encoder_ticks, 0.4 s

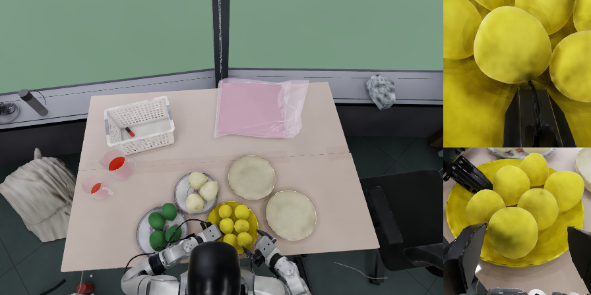R joints 39 -46 -5 -47 26 13 26, 162 -117 72, 63 63 -46, 71 -71 1, 73. L joints -18 44 -47 -36 -30 40 -1, 193 -11 14, 39 -70 -59, -88 -48 -1, 0. Camera 22 -19 1097, 44 1 -90, 0 -100 -1
2488,1522,1993,1509,2340,2195,2339,73,1838,2552,1510,1636,1705,2500,2036,0

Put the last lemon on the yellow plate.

2536,1474,1761,1560,2465,2226,2368,83,1840,2556,1505,1638,1702,2519,2038,0
